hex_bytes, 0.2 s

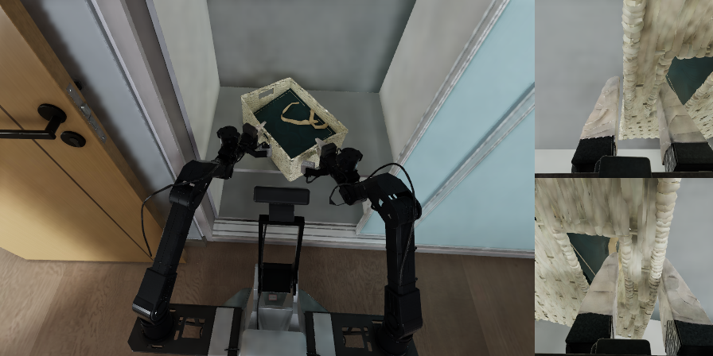R 185 821 675, -35 17 92, -6 -99 16, 25. L -12 824 761, 61 6 79, -3 100 -6, 24. Camera 1478, 1 84 54, 100 -1 0

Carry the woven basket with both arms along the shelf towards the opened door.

8019537CB810803814FFF8046C27F97F08017FEFFF
